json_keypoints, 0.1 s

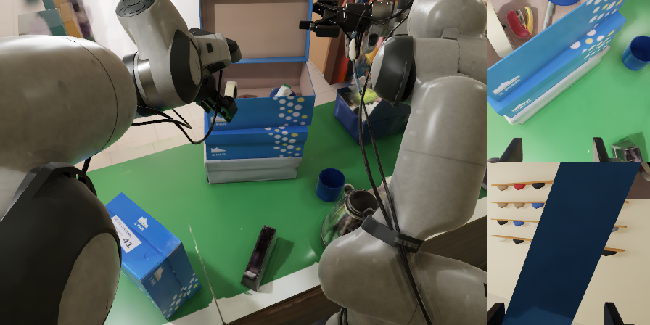R 723 -442 468, 49 87 -4, -87 49 -5, 78. L 503 -124 414, 17 -38 -91, -85 -53 6, 58. Camera -97 58 1003, 58 -24 -78, -38 -93 0
{"right": {"points": [663.8, -546.5, 472.4, 765.7, -466.4, 470.5, 680.4, -418.1, 465.9]}, "left": {"points": [482.9, -78.8, 523.3, 470.3, -144.5, 416.3, 536.5, -103.2, 411.7]}}

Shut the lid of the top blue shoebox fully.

{"right": {"points": [639.3, -538.5, 480.8, 734.9, -452.1, 484.8, 652.6, -411.3, 464.7]}, "left": {"points": [458.2, -44.6, 529.6, 445.8, -113.1, 424.3, 512.3, -72.8, 419.2]}}
